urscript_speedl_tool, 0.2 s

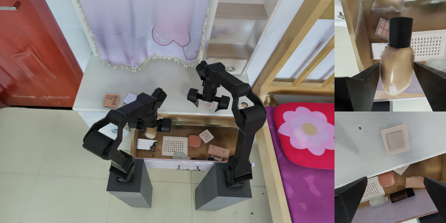R 196 822 506, 7 100 -7, 94 -9 -34, 85. L -73 851 401, -2 100 3, 99 2 -12, 46. Camera 876, 1 86 51, 100 -1 0

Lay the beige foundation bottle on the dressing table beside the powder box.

speedl(in_tool([-0.197, -0.016, 0.106, 0.05, 0.26, 0.71]), a=5) # right
rq_move(4) # right
speedl(in_tool([0.210, -0.155, -0.106, -0.25, 0.09, 0.09]), a=5) # left
rq_move(251) # left
